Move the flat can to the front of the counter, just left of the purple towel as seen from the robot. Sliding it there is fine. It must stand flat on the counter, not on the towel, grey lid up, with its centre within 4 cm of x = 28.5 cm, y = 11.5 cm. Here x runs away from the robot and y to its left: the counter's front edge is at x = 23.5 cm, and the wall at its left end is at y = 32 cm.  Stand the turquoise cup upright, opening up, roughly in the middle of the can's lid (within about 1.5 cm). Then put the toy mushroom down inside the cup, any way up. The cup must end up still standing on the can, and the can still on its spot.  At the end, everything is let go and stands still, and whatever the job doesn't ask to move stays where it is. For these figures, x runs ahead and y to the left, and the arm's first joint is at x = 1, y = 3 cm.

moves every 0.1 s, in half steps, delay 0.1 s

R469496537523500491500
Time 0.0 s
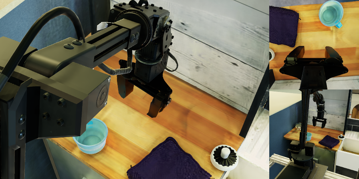C552 R504627348492599490423500563048

R434490575546502484500
R422486586551496479500
R414486586550488477500
R418498583549490479500
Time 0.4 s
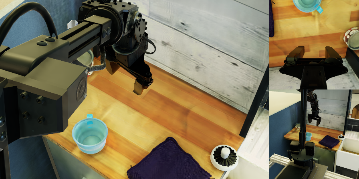C552 R496625365508596525424489564048

R419512579545492480500
R420510585547492480500
R422510586547490482500
R444524565523492491500
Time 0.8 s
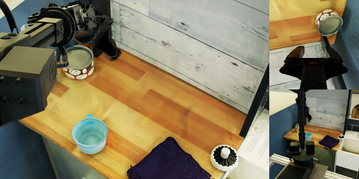C552 R484625383521578558421479558048

R464536542500494498500
R492524520
R504510499
R503502493
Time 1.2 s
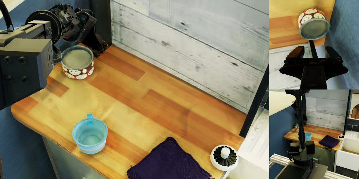C552 R481629389520577560419479554048

hold
hold
R498500498
R497500497
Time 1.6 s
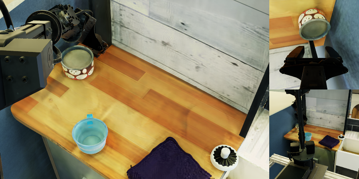C552 R480629389520577560419479554048

hold
R508512509500502500500
R519526521502504500500
R516536519
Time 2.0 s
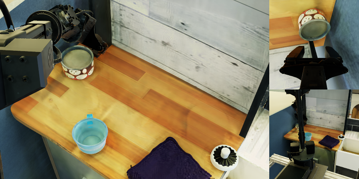C552 R480630389520577560419479554048

R515540513
R509534504
R506528499
R497514486485486505500
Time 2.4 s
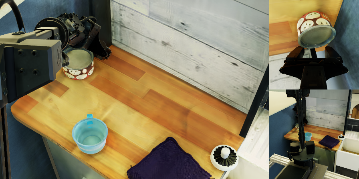C552 R482637392521577560419478555048

R487498478472468510500
R486498472464462514500
R486504472464462514500
R491502475468464511500
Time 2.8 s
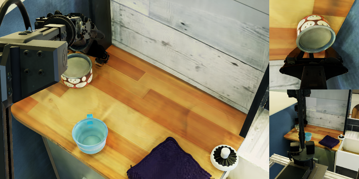C552 R478639387501590543408484536048

R491506475467462507500
R491504475468460505500
R490506473469458500500
R488504474472456496500
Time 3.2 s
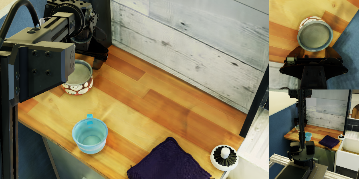C552 R475639381490597521401487510048

R487504476476450493500
R482506475478446491500
R483506477482448492500
R484504473486446493500
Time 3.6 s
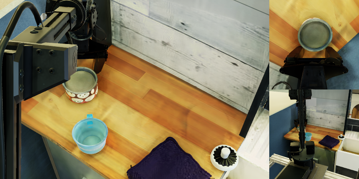C552 R475640376491600502403492479048

R487502468490446492500
R505502474501450494500
R519502482507454496500
R546498478507478496500
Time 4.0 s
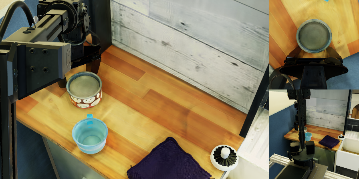C552 R474641372495600499417495444048

R567496467
R582494462499508496500
R582496464499516496500
R574496464499526496500
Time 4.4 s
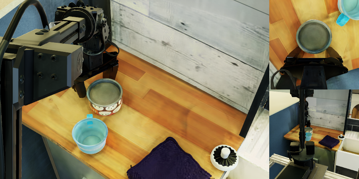C552 R486641366497600500417497445048

R568496463498534498500
R560496465498548500500
R556498467498556502500
R544498468499556504500
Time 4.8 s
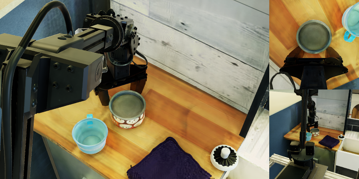C552 R498641360498600499404497471048

R534498470499556504500
R529496471501556504500
R526498470501554504500
R515498464501556506500
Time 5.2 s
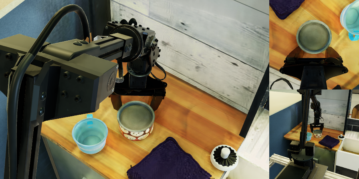C552 R503641355496600500400496509048

R506498460501554506500
R495496458501550506500
R489496457501548506500
R488498474501524504500
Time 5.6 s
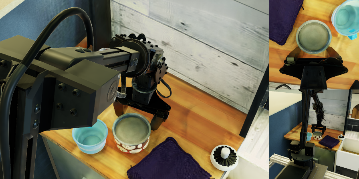C552 R503641348493600504410492543048

R492500490498502502500
hold
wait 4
R505488513
R514476528498500498500
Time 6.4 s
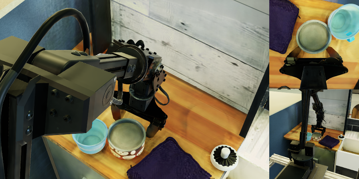C552 R502641346491600503411491545048

R504442511498506498488
R490412492502512500488
R464428465509534504493
R444454451516556507500
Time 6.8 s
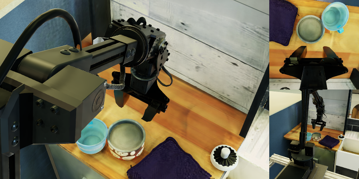C552 R501627346491599506418489556037

R434482432515564511500
R433486428512562510500
R450514447506544507500
R463538471503524503500
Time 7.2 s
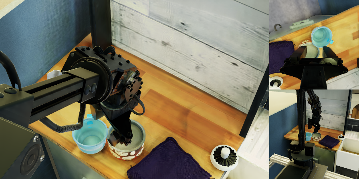C552 R489626334489598518448479583037

R483530487500510502500
R496510491498500500500
hold
hold
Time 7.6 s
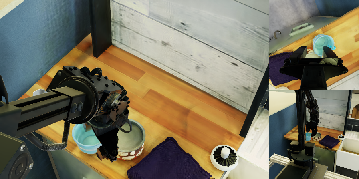C552 R487630332489598519452478585037

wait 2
R493528504500498500500
R486554509500496500500
R482558504497496503500
R485546499495496503500
R492524500496498501463
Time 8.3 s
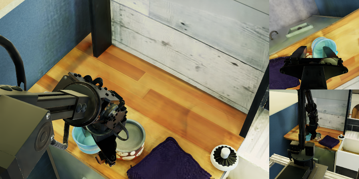C552 R486638334489597520451477584037

R494512499498500500463
R496504499498500500477
R498502498498500500495
R496504499500500500495
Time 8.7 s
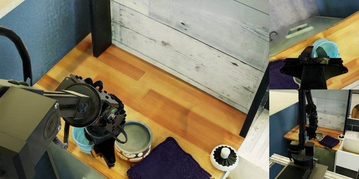C552 R486639334489597520450478584005

R498504498500500500495
R501478506
R503450516500502500495
R522430509502496498495
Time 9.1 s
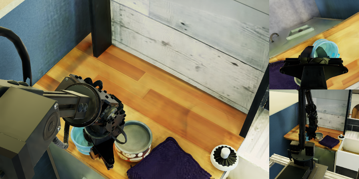C552 R485637333487598516452480585006

R546414506505488495495
R573438497503478497495
R597466494502472500495
R581506497502488500495
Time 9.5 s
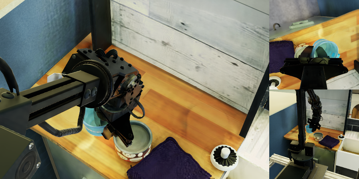C552 R496624335486598517435478573006

R554538503504500501495
R520544500500502502495
R502542489495504505495
R496520493
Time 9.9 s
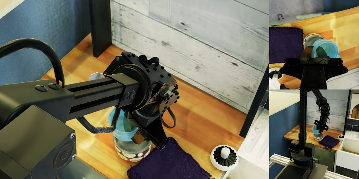C552 R502630335486598517434478571006

R495506497498500500495
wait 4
R509492496
R520484496500498498495
R520492496
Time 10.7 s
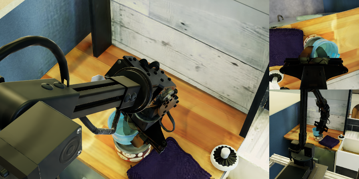C552 R502631334484598515434478572006

R519504494
R514506497500502500495
R508508500
R506506501502502500524
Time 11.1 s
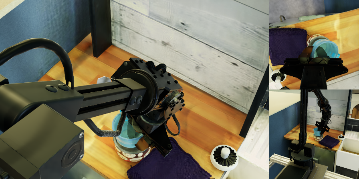C552 R504631333485598515434479572006

R506502501502502500524
R506502501500502500518
R504500501
R504500499
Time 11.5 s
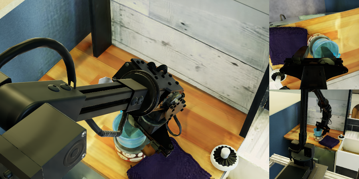C552 R504631333485598516433479571028

hold
R504500499
R510476500500504500500
R516452501500506498500
R518438500500508500472
R520430500500504498472
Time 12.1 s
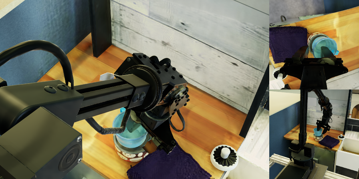C552 R505625333484598515435478573016

R519464522477518507484
R519496549456532516500
R521518561451532519500
R518530557449532521500
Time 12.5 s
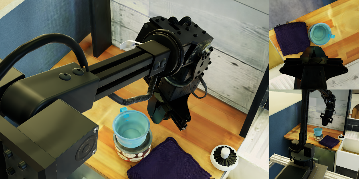C552 R511620339477597497455492589000

R510550535472516512500
R501574516493498504500
R498544502498498502500
R500510498498502502500
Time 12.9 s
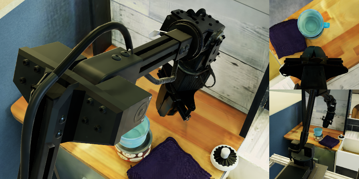C552 R514628344472595488462500593000

R500496500
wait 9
R490530502500498502500
R479558507501494504500
R479558498
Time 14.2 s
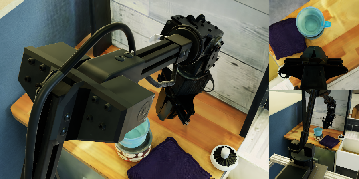C552 R514632344473596489462499593000

R480552492497496503500
R479522490498504500500
R479502486500512500500
R475500487500518500500
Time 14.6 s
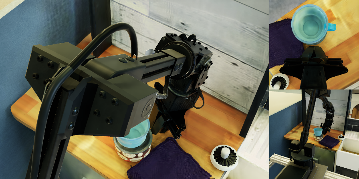C552 R510639342471595488464501593000

R473496489502520500500
R471498490500518500500
R471500488500518500500
R484502491498510500500
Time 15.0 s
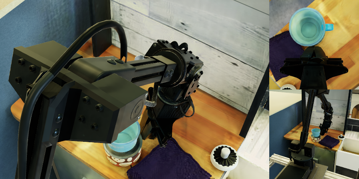C552 R506638340470595493478500597000

R498502492
R502502498
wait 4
R519484502
R536466507498502500500
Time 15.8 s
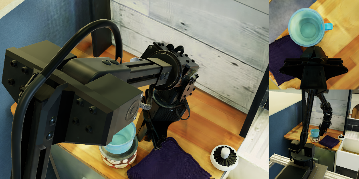C552 R505638339469595492478501598000

R536432505500500498529
R532406497501502496529
R557428488511474483521
R585464486523444473500
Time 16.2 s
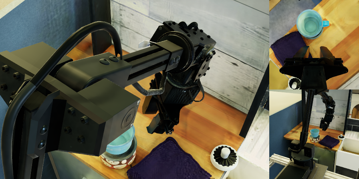C552 R512624339473596492470500595028

R597500475517440476500
R602516468511444477500
R601522466513444477500
R599526464511446477500
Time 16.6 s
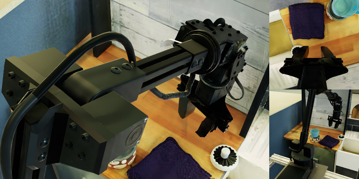C552 R530625335493600496429498571028

R567544469507466486500
R537562472501484496500
R510542488498494500500
R494512501498500502500
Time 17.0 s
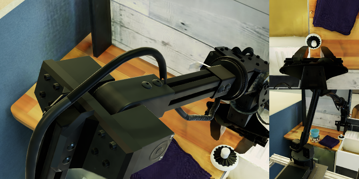C552 R539633331500600499418501557028

R497498505
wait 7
R502524500
R500548500
R498546498500500502500
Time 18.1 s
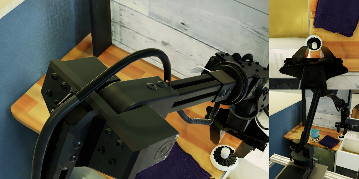C552 R540635332503600501418502558028

R493540495497500507500
R498520498498500502472
R498510498498500500472
R498504500500498500484
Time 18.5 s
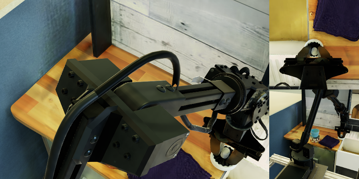C552 R540640331501600499418501558013

R500504500500500502488
R500504500500500500488
R498506498500500500488
R507474503
R512444510502500500490
R483430506498500500490
